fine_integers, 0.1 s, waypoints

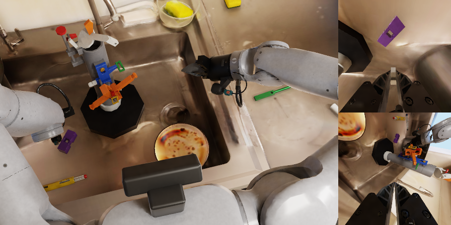R 450 -138 275, 42 77 -49, -4 55 83, 0. L 477 280 104, 48 10 -87, -18 98 1, 9. Camera -71 19 1115, 43 -9 -90, -21 -98 0
45006,-13752,27473,2321,24012,13044,0,47689,28046,10438,-2371,26165,801,943

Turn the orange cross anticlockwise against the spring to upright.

44573,-12180,27123,2619,23497,13685,0,47642,27589,11140,-1575,26215,592,0
